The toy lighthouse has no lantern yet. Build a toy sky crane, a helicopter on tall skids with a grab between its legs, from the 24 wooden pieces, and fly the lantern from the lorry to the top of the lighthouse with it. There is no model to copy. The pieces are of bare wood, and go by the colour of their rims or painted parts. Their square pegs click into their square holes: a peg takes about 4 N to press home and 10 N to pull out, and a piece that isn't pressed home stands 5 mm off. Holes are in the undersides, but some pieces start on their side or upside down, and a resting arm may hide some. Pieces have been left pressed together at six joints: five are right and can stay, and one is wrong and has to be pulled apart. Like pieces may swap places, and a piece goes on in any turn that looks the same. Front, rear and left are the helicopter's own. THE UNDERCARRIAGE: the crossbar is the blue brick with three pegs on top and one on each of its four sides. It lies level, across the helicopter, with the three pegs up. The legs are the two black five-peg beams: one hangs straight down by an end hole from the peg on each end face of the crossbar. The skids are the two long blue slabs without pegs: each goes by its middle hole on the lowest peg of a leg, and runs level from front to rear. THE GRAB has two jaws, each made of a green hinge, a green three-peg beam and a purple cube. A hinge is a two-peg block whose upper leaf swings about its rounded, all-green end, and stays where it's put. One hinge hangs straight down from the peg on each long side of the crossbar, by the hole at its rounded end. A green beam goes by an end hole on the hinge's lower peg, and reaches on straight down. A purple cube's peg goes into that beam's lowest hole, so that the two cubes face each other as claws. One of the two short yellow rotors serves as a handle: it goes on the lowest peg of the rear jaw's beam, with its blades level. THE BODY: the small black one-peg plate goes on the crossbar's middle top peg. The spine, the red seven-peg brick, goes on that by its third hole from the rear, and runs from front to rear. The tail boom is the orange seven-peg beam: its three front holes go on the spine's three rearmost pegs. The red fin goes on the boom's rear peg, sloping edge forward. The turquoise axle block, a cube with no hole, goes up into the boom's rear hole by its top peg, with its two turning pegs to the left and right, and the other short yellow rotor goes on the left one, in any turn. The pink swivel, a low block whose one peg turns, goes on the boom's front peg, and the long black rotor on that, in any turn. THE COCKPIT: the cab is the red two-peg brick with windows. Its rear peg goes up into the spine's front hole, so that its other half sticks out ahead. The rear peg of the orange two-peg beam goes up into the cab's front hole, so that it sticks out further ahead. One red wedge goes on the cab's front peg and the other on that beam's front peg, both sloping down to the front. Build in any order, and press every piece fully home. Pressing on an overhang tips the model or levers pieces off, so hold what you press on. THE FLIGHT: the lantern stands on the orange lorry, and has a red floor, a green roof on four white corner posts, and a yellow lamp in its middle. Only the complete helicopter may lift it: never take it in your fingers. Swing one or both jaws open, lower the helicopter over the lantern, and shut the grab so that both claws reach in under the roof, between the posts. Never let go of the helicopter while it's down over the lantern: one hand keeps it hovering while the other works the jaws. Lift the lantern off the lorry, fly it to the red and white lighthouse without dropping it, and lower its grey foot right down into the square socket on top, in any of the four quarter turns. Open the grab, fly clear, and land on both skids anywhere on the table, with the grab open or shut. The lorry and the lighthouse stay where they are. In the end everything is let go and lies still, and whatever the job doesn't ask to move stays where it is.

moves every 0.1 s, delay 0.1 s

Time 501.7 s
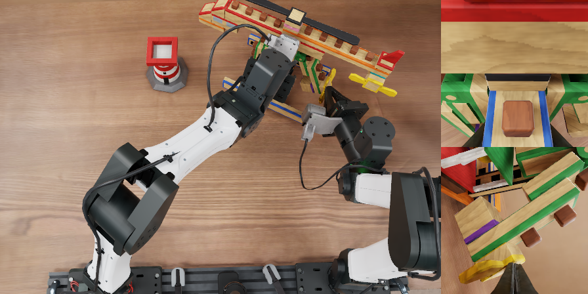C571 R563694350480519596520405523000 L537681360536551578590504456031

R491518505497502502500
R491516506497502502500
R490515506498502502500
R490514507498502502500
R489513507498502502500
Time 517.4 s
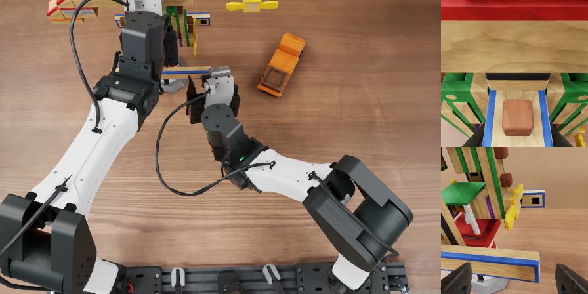C571 R491681351475523594597514522061 L471661368495549587600504504031

L501490503
L501490503
L501490503
L501490503
L501489503
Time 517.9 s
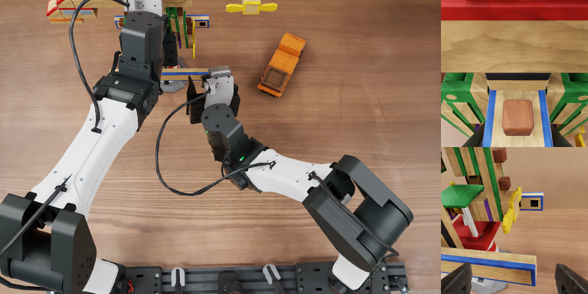C571 R491681351475523594597514522061 L471661368495550587600505504031

L501489503
L501492502
L500497501
hold
hold
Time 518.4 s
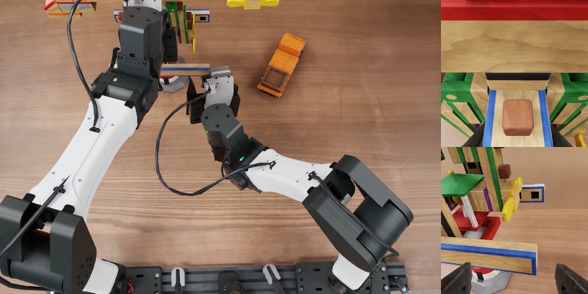C571 R491681351475523594597514522061 L471658369495548588600505503031

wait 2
L502501499
L504501498499500499490
L504501498
L504500499
L505499500
L505498500
L504498500
L504498500
L503499500
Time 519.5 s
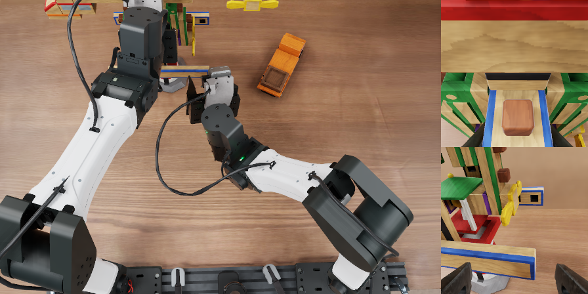C571 R491681351475523594597514522061 L471659369495549587600505503031

hold
hold
hold
hold
hold
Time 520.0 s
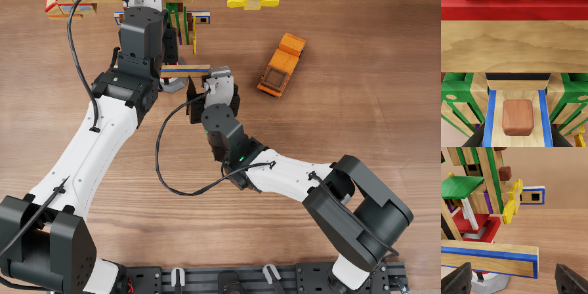C571 R491681351475523594597514522061 L471658369495549587600504503031

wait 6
L499502500
L498504499500500501490
L498505499
L498507499
L498509498
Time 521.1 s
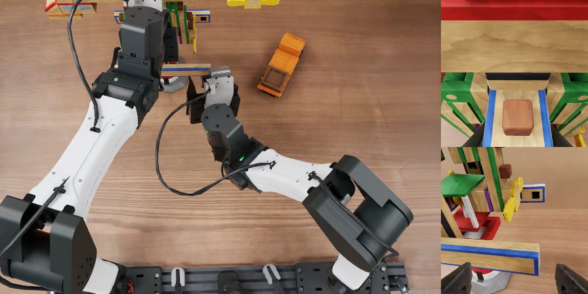C571 R491681351475523594597514522061 L471658369495548587600504504031

L498512498
L497514497
L497516497
L496517497497499502490
L494518498497499502490
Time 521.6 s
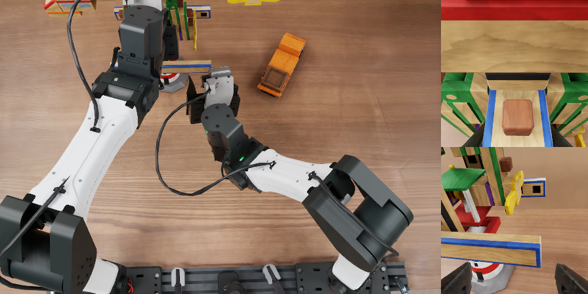C571 R491681351475523594597514522061 L472657369495546589600503504031

L494519498497499502490
L496519497496500502490
L497521496495500502490
L497521496495500502490
L497522496495500502490
L497522496495500502490
L497521496495500502490
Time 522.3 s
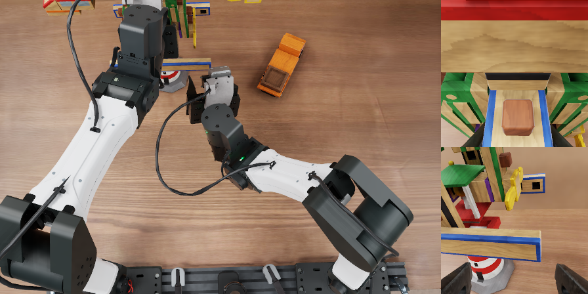C571 R491681351475523594597514522061 L471656370494545589600503505031

L498518497496500502490
L499510498
L499503499
hold
L499498500
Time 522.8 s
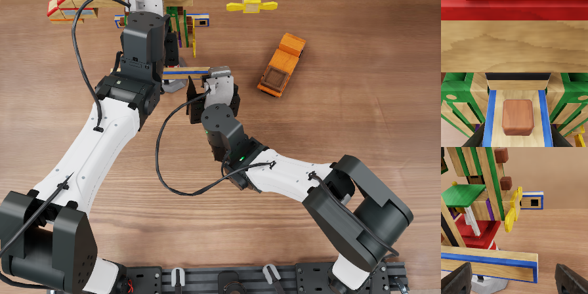C571 R491681351475523594597514522061 L471661369494549587600505504031

L499498500
L499498500
hold
L499498500
L498502500
L497505501501500499490
L496508501
L495511501499501499490
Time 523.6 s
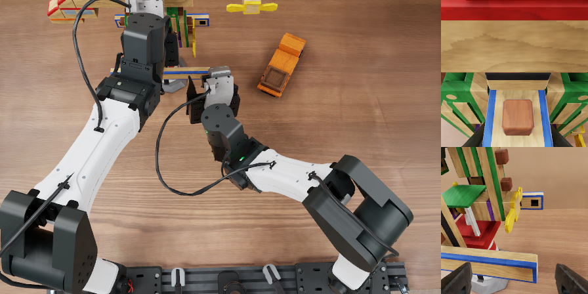C571 R491681351475523594597514522061 L471662369494548588600505504031

L495511501
L496510501499502499490
L499509501499503499490
L501508500499503499490
L501507500498503499490
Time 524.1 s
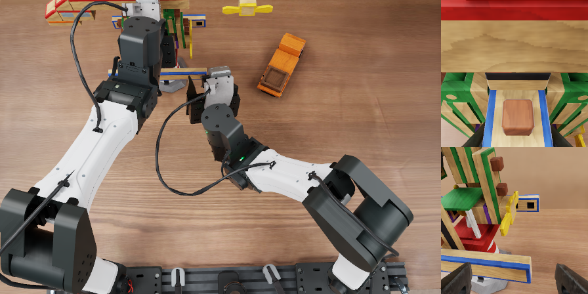C571 R491681351475523594597514522061 L469664369494547588600505505031

L501506500
L501505500
L501505500
L501505500
L501504500
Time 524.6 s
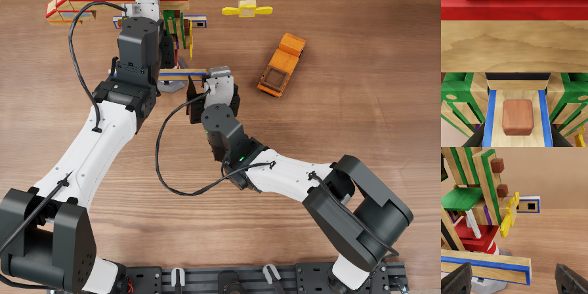C571 R491681351475523594597514522061 L469664369495548588600504503031

L501504500
L501504500
L500504500
L500503500
hold
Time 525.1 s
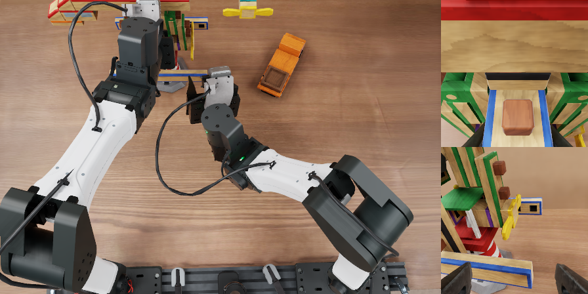C571 R491681351475523594597514522061 L470665369496548587600504502031

hold
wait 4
R499502512
R499505523501499500500
R496507532
R497506535502498501500
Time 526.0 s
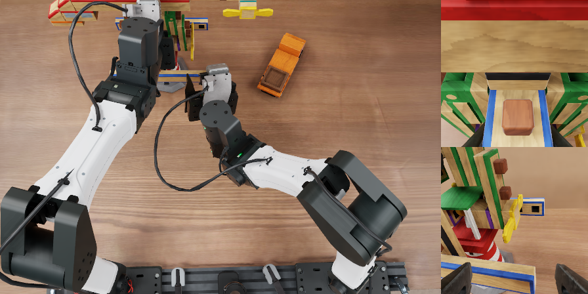C571 R491683355475524594596514522061 L470665369496549587600504502031

R493502534502498501500
R491500532502498501500
R492499526
R494500521
R497501515
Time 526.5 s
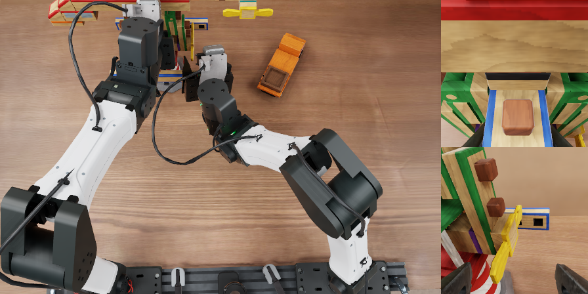C571 R488685367474522594596515523061 L470665369496549587600504502031

R498500512
R500500508
R501500506
R502500505
R502500505
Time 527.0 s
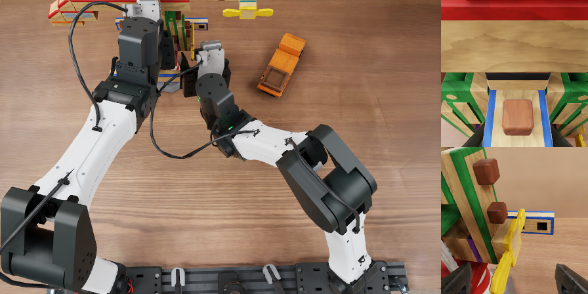C571 R487685369473522594596515524061 L470665369496549587600504502031

R502500505
R502500505
R502500504
R501500502
hold
hold
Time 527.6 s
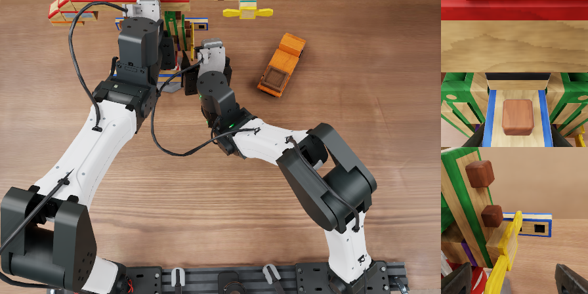C571 R487685370473522594596515524061 L470665369496549587600504502031

hold
R502501501
R505501503500500499500
R509501503
R511502503
R512502501
R512502499
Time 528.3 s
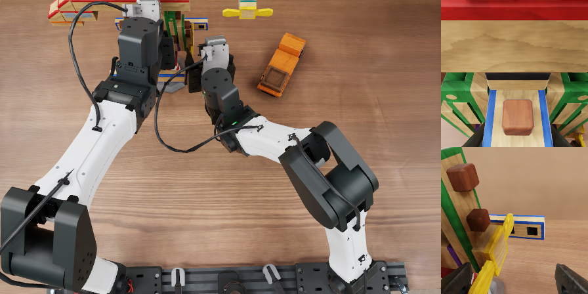C571 R489685372474522594596514524061 L469665369496549587600504502031

R515501497
R520500496
R526494494
R529484492
R531475491 L500497500
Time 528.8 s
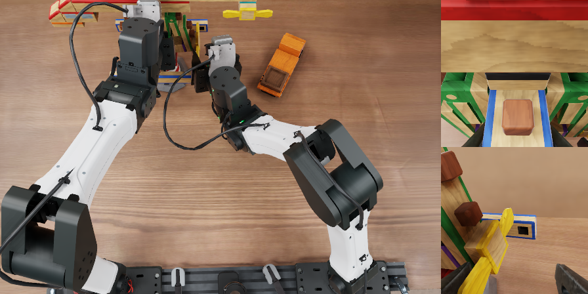C571 R493687373472524593596514525061 L470666369496550587600504502031

R532471491 L500496500
R529468491 L500496500
R527466492 L500496500
R520473492 L500496500
R514481493 L500496500
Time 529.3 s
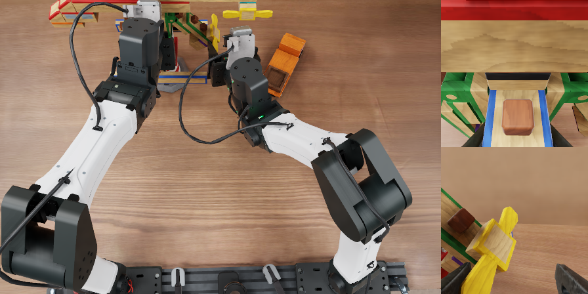C571 R502678372473524593596513525061 L470666369496550587600504502031

R502493492 L500496500
R494501491 L500496500
R495501492 L500496500
R498501493 L500496500
R499501494 L500497500
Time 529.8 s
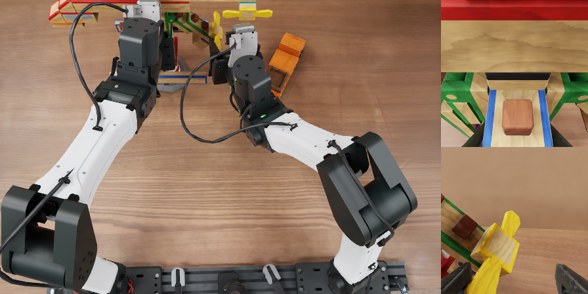C571 R503676372473523593596513525061 L469666369496550587600504502031

R500501494 L500497500
R500501494 L500497500
R499501494 L500497500
R500503494 L500497500
R501503495 L500497500
